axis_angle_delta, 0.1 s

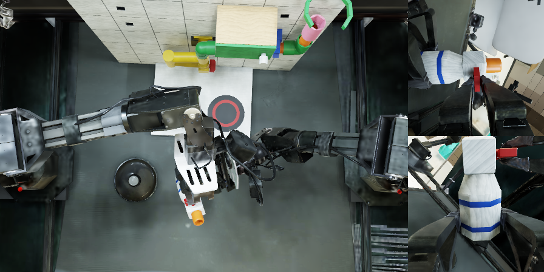R -38 42 201, -47 86 20, 66 19 73, 46. L -64 32 273, -70 0 -71, -69 -28 67, 6. Camera -2 0 949, 9 1 -100, 1 -100 -1

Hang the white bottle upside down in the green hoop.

right position: 0.0 0.0 -0.1; rotation: -0.78 -0.36 -0.51 0.2; gripper: 0.0
left position: -0.2 0.2 1.2; rotation: -0.71 0.67 0.23 1.5; gripper: 2.2
